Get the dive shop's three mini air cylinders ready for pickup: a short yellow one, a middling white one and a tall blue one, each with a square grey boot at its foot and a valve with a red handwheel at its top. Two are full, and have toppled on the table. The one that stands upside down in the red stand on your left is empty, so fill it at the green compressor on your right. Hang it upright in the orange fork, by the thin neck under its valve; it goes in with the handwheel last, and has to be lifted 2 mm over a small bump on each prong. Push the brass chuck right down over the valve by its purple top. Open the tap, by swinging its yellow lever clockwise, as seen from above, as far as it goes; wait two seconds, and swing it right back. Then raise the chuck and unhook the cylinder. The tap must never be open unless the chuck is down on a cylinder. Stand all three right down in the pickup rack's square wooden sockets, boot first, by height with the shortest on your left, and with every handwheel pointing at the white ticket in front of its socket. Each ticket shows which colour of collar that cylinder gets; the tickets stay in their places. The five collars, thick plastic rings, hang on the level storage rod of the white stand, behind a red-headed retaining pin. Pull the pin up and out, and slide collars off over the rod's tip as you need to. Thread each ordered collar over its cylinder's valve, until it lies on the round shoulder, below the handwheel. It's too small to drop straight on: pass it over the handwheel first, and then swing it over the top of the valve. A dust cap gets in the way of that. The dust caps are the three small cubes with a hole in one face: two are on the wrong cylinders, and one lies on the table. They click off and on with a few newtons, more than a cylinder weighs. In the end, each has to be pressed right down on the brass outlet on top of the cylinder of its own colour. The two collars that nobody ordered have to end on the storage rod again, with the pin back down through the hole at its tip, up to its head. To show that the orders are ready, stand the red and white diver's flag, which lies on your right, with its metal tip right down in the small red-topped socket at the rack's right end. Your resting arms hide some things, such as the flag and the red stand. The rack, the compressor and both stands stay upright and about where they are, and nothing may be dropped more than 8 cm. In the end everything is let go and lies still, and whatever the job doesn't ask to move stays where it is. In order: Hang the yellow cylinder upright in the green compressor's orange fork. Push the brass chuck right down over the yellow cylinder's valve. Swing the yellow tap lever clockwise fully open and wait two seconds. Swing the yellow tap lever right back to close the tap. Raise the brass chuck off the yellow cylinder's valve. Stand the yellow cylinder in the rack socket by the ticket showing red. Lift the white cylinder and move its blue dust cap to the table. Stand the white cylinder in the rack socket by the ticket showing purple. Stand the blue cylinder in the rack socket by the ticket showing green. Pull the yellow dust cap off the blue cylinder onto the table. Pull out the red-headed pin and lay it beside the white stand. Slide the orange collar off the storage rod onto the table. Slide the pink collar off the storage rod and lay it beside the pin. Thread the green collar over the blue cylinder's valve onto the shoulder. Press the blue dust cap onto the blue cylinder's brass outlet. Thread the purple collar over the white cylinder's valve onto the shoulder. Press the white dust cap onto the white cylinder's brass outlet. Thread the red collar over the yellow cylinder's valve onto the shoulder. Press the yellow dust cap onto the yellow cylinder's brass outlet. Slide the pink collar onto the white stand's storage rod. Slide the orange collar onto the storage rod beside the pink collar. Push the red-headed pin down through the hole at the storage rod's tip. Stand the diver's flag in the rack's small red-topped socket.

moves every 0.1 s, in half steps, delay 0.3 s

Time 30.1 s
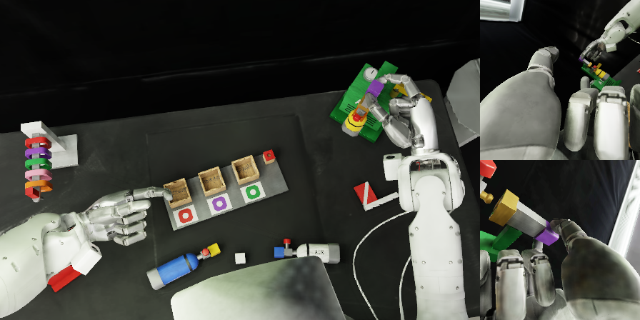C571 R564691352418500558442500418022e591715227 L460701298589454494545580540057e396647232

R502510500
R502510502
R500508502
R500508500498502500490
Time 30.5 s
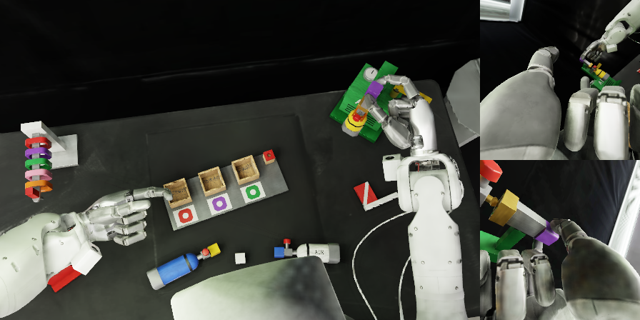C571 R564692352418500557443500418022e591715227 L460701298589454494545580540057e396647232

R500508500
R500506500
hold
hold
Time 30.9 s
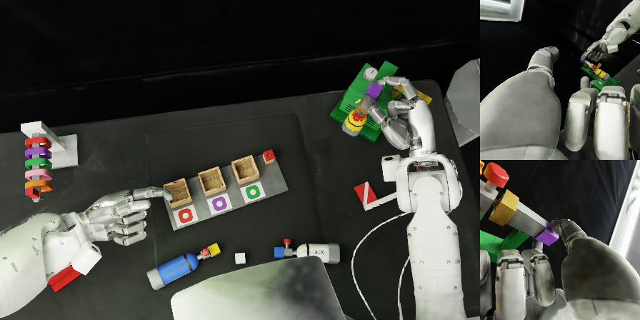C571 R564693352419500558442500419022e590715227 L460701298589454494545580540057e396647232

hold
R500502500500500500523
R500500500500500500523
R500500500500500500518
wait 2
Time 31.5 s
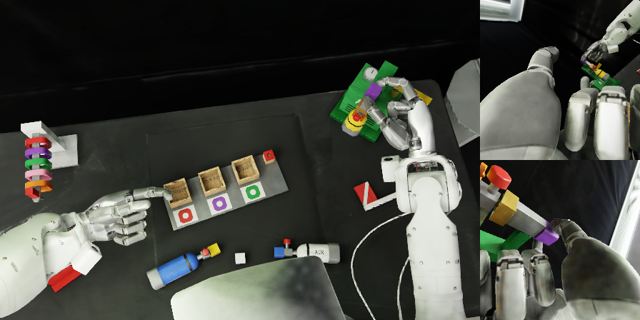C571 R564694352419500558442500419037e590715227 L460701298589454494545580540057e396647232

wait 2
R500488500
R500478500
R502474500
R502474500
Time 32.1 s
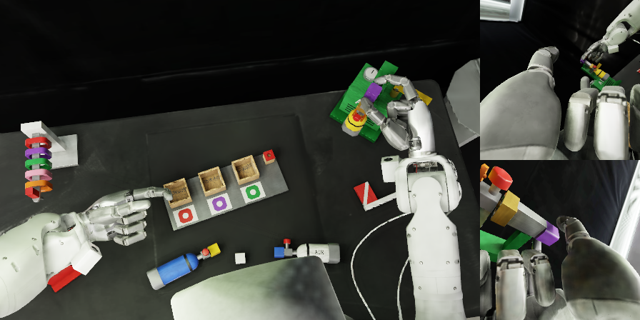C571 R564693352419500558442500419039e590715227 L460701298589454494545580540057e396647232

R500474500
R500474500
R500474500
R500474500
